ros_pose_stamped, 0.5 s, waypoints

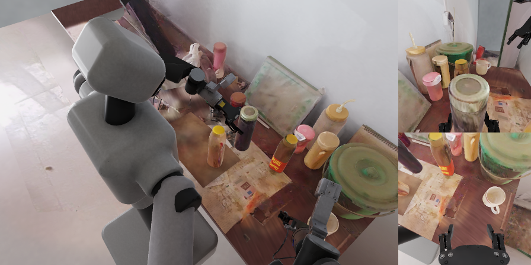R 255 -427 222, 50 24 -83, 36 -93 -4, 70. L 413 -61 156, 24 -90 -37, -97 -26 -1, 65. Camera -93 -424 937, 36 46 -81, 79 -61 0
right_pose: {position: {x: 0.2547, y: -0.4269, z: 0.2223}, orientation: {x: -0.941, y: -0.171, z: -0.281, w: 0.074}}
right_gripper: {position: 0.0704}
left_pose: {position: {x: 0.4132, y: -0.0615, z: 0.1565}, orientation: {x: 0.654, y: -0.506, z: 0.447, w: 0.340}}
left_gripper: {position: 0.0646}

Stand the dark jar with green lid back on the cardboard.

left_pose: {position: {x: 0.3225, y: 0.0337, z: 0.1531}, orientation: {x: 0.657, y: -0.505, z: 0.444, w: 0.341}}
left_gripper: {position: 0.0459}
